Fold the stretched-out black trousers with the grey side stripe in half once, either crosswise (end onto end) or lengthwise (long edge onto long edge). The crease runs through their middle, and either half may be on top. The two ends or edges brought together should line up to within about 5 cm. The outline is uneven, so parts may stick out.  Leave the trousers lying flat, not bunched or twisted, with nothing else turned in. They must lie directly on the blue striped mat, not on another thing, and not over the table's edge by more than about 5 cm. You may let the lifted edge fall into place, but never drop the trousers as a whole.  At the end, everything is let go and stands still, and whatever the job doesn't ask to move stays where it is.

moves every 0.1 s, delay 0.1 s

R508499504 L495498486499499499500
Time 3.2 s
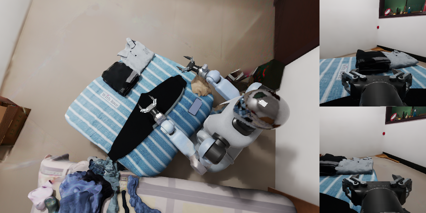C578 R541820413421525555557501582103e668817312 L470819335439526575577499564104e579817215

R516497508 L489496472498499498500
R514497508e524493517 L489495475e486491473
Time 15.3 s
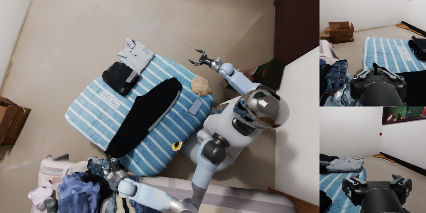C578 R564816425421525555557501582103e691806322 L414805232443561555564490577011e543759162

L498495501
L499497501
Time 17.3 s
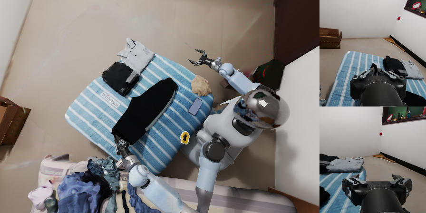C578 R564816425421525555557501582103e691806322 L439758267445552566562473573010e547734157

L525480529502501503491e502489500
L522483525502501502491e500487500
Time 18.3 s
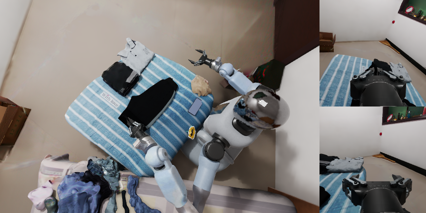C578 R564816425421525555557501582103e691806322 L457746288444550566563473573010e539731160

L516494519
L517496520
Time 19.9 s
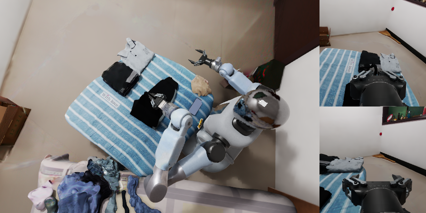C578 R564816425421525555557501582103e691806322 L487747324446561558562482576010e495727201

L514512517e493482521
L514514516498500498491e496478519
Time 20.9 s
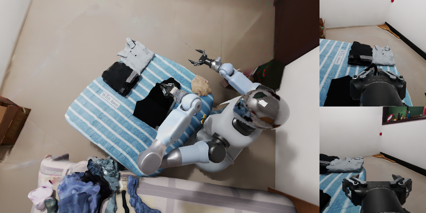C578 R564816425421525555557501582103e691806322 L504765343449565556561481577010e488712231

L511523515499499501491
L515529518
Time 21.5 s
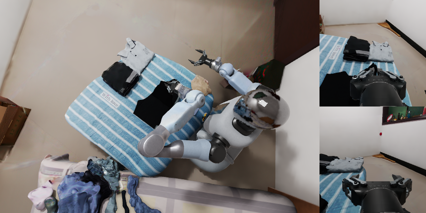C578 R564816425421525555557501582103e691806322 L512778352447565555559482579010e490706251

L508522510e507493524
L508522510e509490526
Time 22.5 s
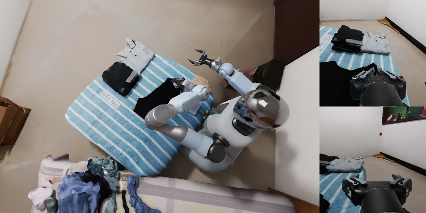C578 R564816425421525555557501582103e691806322 L523802366447565554558482579010e498710281

L511526515
L514532517500500498491
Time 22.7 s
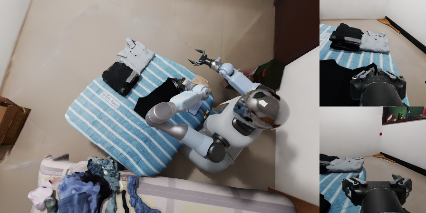C578 R564816425421525555557501582103e691806322 L525805368447565554558481579010e499713284

L508522511e500529510
L507522510500499497491e497534505
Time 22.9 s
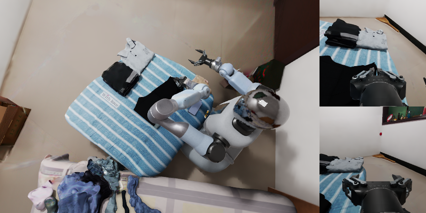C578 R564816425421525555557501582103e691806322 L528810372448566555558480579010e500719289

L512529513500499495491
L514534515500500495491
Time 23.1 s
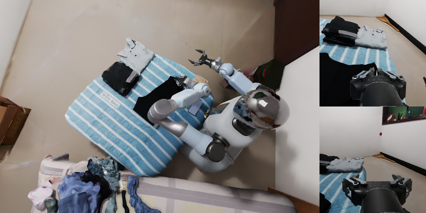C578 R564816425421525555557501582103e691806322 L530814375449567555557478579010e500724290

L508523509500500497491e500533503
L505524507500499497491e499537499
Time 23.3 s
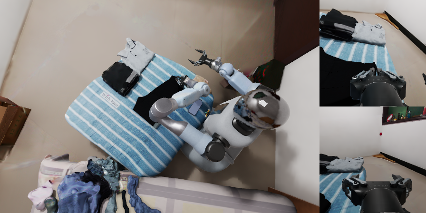C578 R564816425421525555557501582103e691806322 L533820378452568555556476579010e501732292

L508532510501499495491
L510537511501499495491
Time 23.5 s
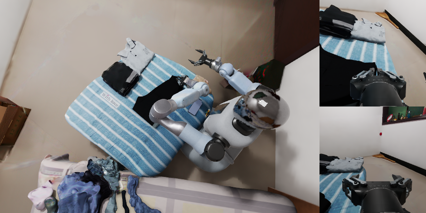C578 R564816425421525555557501582103e691806322 L535825380454569556555473579010e501738292

L506525507
L505524506500500498491e503530497
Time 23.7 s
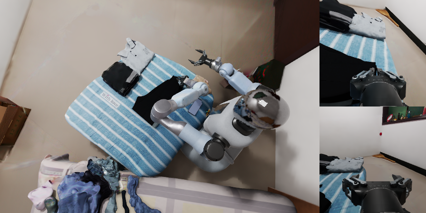C578 R564816425421525555557501582103e691806322 L536830381455570556553471580010e502743292

L505526507501500497491e502533494
L505529503500499496491
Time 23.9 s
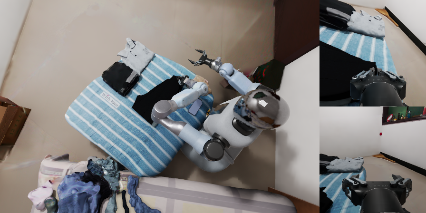C578 R564816425421525555557501582103e691806322 L537834383456570557553470579010e503748292

L502517502
L501513502
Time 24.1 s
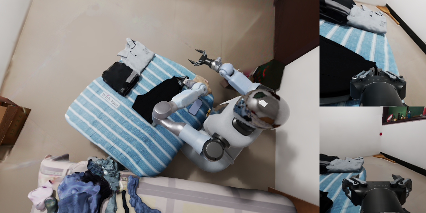C578 R564816425421525555557501582103e691806322 L538839384457571556552468580010e504753292

L502514502501500499491
L503515502e501517494
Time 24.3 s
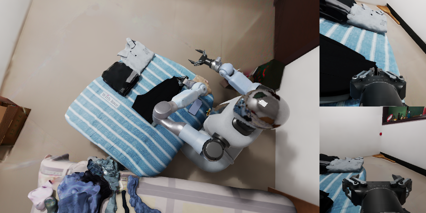C578 R564816425421525555557501582103e691806322 L538840384457571556551468580010e504754292

L502513501500501498491e501515494
L502510500
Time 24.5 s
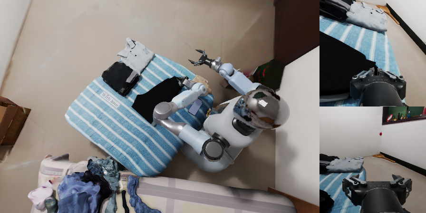C578 R564816425421525555557501582103e691806322 L539843385458571557551467579010e504757291

L501508501
L501510501
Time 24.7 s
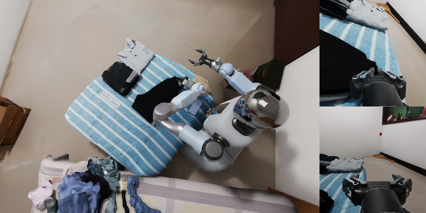C578 R564816425421525555557501582103e691806322 L539844385459571557551466579010e505758291

L501510501500500499491
L502510501
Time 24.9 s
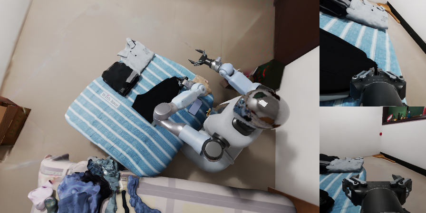C578 R564816425421525555557501582103e691806322 L539846385459571557550466579010e505759291

L502507500
L501504500
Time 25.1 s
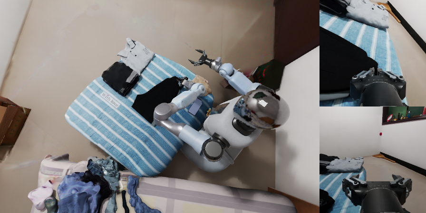C578 R564816425421525555557501582103e691806322 L539847386459572556550466580010e505760290

L501502500
L501502500
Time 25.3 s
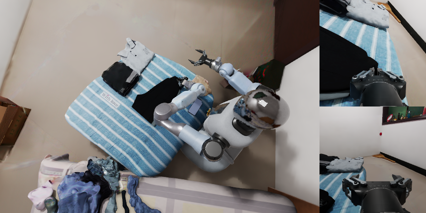C578 R564816425421525555557501582103e691806322 L539847386459572556550466580010e505760290

L501502500
L501502500
L501502499
hold
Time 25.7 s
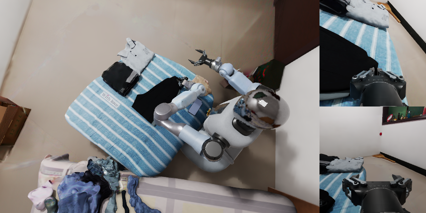C578 R564816425421525555557501582103e691806322 L539847386459572557550466579010e505760290

hold
hold
L500500500500500500519
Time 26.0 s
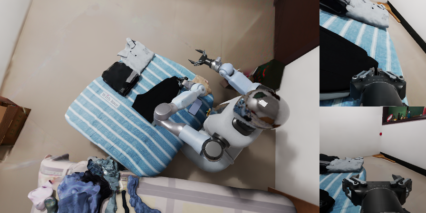C578 R564816425421525555557501582103e691806322 L539848386459572557550466579010e505760290

L500500500500500500519
L500500500500500500515
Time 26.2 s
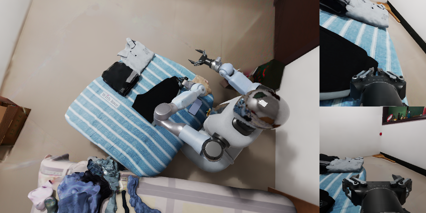C578 R564816425421525555557501582103e691806322 L539848386459572557550466579018e505760290

L500500500500500500505
hold
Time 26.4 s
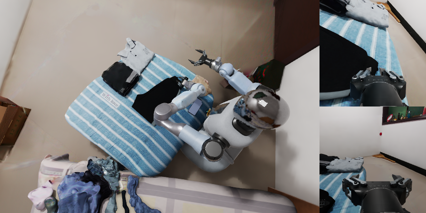C578 R564816425421525555557501582103e691806322 L539848386459572557550466579027e505761290

hold
hold
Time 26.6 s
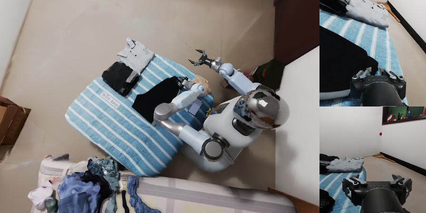C578 R564816425421525555557501582103e691806322 L539848386459572557550466579028e505761290

L499489499500500500540
L499477499500500500540
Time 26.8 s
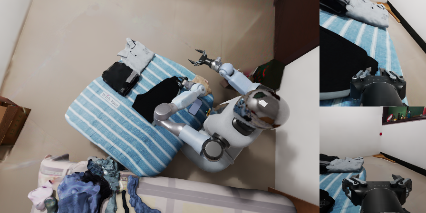C578 R564816425421525555557501582103e691806322 L539847385459572557550466579039e505759290

L498462497501500500540
L497455494501500500540
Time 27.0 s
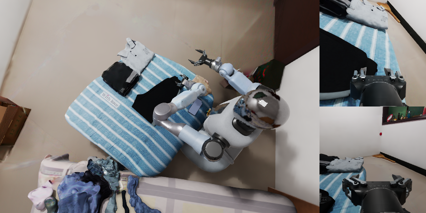C578 R564816425421525555557501582103e691806322 L539842385459572556550466579064e504757290

L495454489501500500534
L494455485501501500521
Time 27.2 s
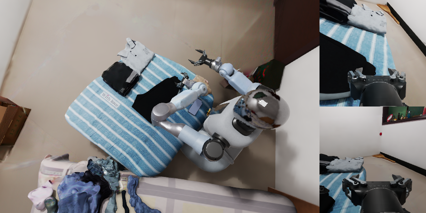C578 R564816425421525555557501582103e691806322 L538831382459571557550466579096e500750288

L493458480500501500507
L492459477
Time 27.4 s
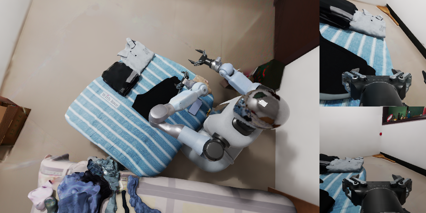C578 R564816425421525555557501582103e691806322 L536825379459572557550466579102e498746285

L495475487
L499491497
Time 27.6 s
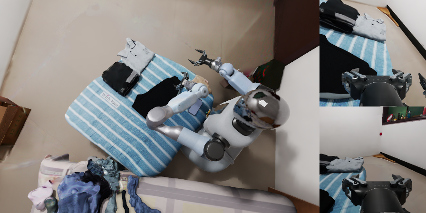C578 R564816425421525555557501582103e691806322 L535817374459571557551466579103e495741281

hold
hold
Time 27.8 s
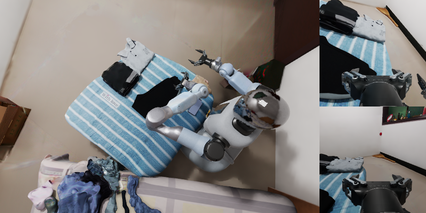C578 R564816425421525555557501582103e691806322 L535817374459571557551466579103e495741281

hold
hold
